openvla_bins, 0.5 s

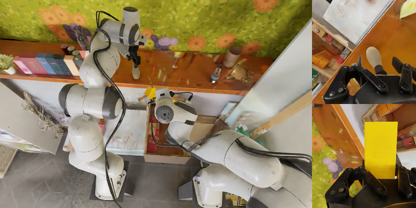R 57 -20 971, 7 -17 98, -54 82 18, 61. L -150 -260 1072, -9 54 84, -59 -70 39, 75. Camera 1288, 2 -51 -86

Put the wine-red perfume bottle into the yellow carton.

128 128 128 128 128 128 59 47 195 134 142 94 63 219
